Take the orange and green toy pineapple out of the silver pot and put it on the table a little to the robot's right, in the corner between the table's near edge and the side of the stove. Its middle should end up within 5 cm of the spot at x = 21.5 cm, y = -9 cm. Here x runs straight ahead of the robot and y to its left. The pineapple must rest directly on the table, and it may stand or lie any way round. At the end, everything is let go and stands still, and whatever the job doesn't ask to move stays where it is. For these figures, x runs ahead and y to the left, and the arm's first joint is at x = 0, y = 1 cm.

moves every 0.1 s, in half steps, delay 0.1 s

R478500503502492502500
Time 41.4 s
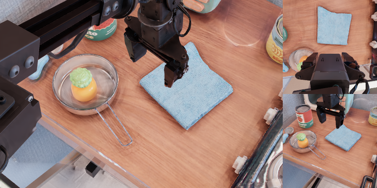C561 R505624327505600496428507569056

R455508497499486504500
R420512504501480504500
R391516505501478506500
R393520504499478506500
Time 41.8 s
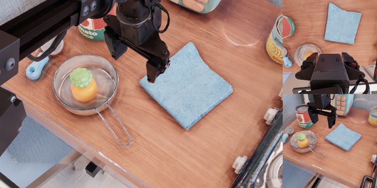C561 R496624329505600499421504561056

R407524502499478504500
R435528496499480504500
R454528493499480506500
R476520490497490505500
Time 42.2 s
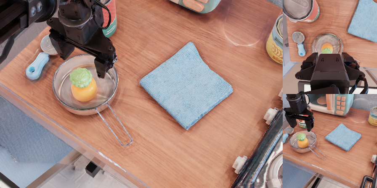C561 R481628332502600503413501549056

R490512487494498503500
R496510488
R496510488
R496510488
R496508488
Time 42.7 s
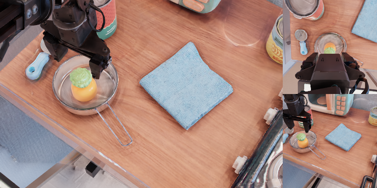C561 R479629332501600504412499547056

R497506490
R499504494
hold
hold
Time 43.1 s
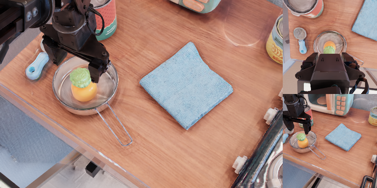C561 R479629331501600502412500547056

hold
R500516498
R498526500
R498524500
R498520500
R500520500
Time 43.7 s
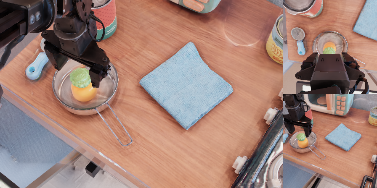C561 R479633331501600503412500547056

R498518500
R498518502
R500512502
R498512500
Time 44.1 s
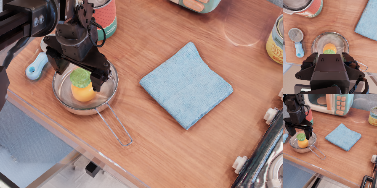C561 R479636331501600502412500547056

R498514500
R498512500
R500508500
hold
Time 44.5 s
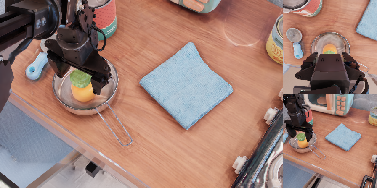C561 R479638331501600502412500547056

hold
hold
R498502500500500500460
R500500502502500500460
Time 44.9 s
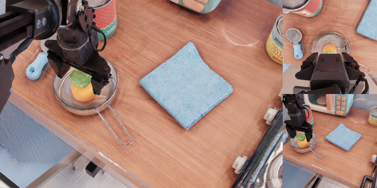C561 R479638331501600502412500547049

R500500500500500500460
R500500500500500498469
R498500500500500500470
R500500498500498500470
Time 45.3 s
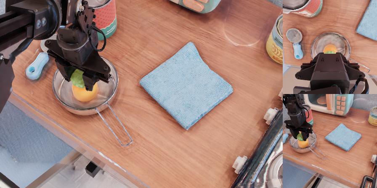C561 R478638331501600503412499547030

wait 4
R500482500
R500462500
R502428502
R505400503
R538414482506500497490
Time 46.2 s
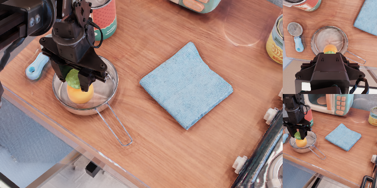C561 R478631328499600498412501547030

R568440453506500497490
R589472432504506499490
R596490425504508499490
R595510419500508500490
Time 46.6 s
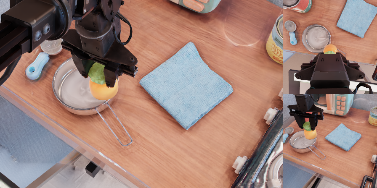C561 R489621320501600501410500543030

R595518421502508500490
R589532424502510500490
R584544426500510500490
R564552442498510500490
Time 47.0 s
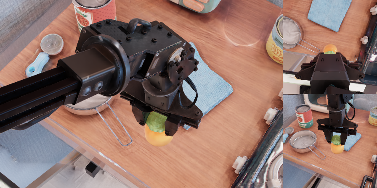C561 R507625306503600502409502542030

R544554457498510502490
R522546474
R512538486
R505528495
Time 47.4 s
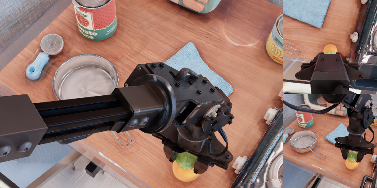C561 R515635299503600501411502546030

R504520497
R502512498
R502508498
R504506497
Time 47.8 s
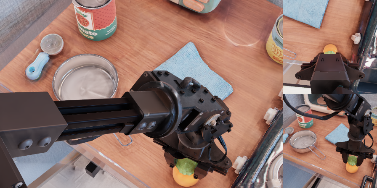C561 R515638299503600501411502546030

R504504497
R502504498
R502504498
R502504498
R502504498
R502502498
R502502498
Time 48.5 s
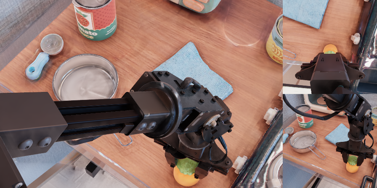C561 R516638299503600502411502546030

hold
R502502498500500500526
R502502498500500500526
R500502498500500502522
R500494502502500500505
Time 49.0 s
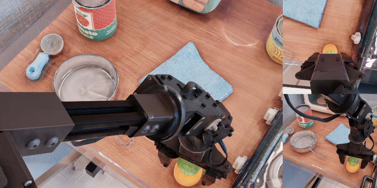C561 R516640298502600501411501546052

R500494502
R502496502
hold
R500480502
R500466502
R502440502
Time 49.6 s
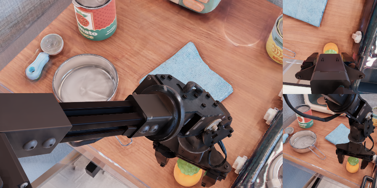C561 R515639297500600500411500546055

R502422502
R507430505501498494500
R507450505
R504474501
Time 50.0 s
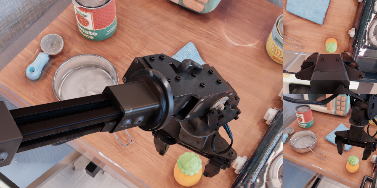C561 R514627297500600500411499546055

R502488502
R502494502
R502496502
R500496500
R502496500
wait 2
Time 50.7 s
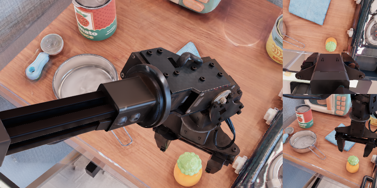C561 R515624297500600501411500546055

hold
hold
hold
hold
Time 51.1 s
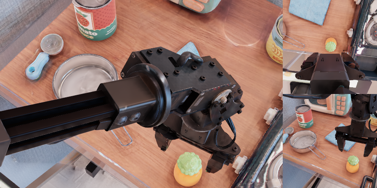C561 R515624297500600501411500546055

hold
hold
hold
hold
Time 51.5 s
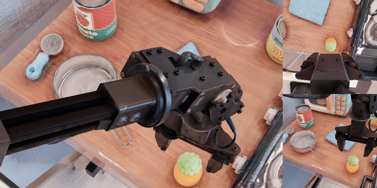C561 R515624297500600501411500546055

hold
hold
hold
hold
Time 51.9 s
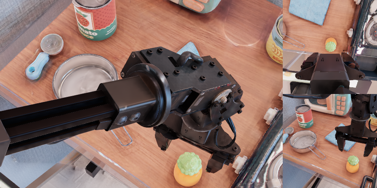C561 R515624298500600501411500546055

done
